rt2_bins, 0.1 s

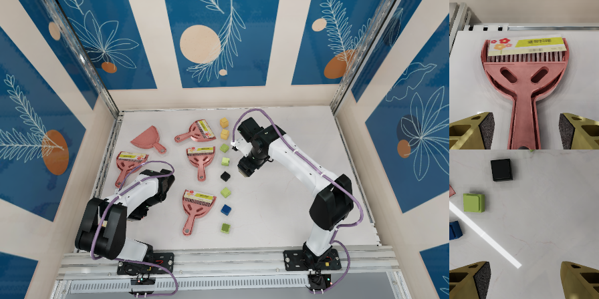R 306 -91 165, 14 14 -98, 71 -71 0, 53. L 181 374 83, -3 76 -65, 100 3 -2, 50. Camera -140 6 974, 55 0 -84, -2 -100 -1

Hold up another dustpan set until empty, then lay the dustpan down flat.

0 128 127 128 128 128 128 106 128 127 125 126 127 128 117
